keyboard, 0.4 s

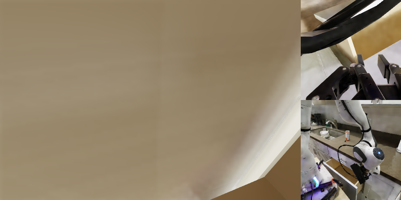R -95 1084 728, 3 91 41, -1 -41 91, 30. Camera 997, 0 58 82, 100 0 0

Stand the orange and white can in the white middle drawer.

> d4 r85 w1 k6 j1 z57
